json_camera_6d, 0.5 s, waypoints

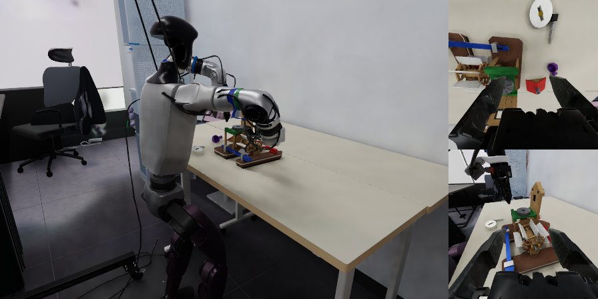R 111 -80 1049, -30 -18 94, 95 -9 29, 67. L -14 -136 1203, 4 91 40, -60 -30 74, 72. Camera 424, 0 -94 -33
{"right": {"position": [0.111, -0.080, 1.049], "rotation": [-0.036, -0.979, -0.201, 0.954, -0.094, 0.286], "gripper": 0.067}, "left": {"position": [-0.014, -0.136, 1.203], "rotation": [-0.800, 0.273, -0.534, -0.599, -0.301, 0.742], "gripper": 0.072}}

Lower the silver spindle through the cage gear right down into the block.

{"right": {"position": [0.111, -0.079, 1.050], "rotation": [-0.035, -0.979, -0.200, 0.954, -0.093, 0.286], "gripper": 0.068}, "left": {"position": [-0.108, -0.051, 1.259], "rotation": [-0.703, -0.048, -0.710, -0.652, -0.354, 0.670], "gripper": 0.022}}
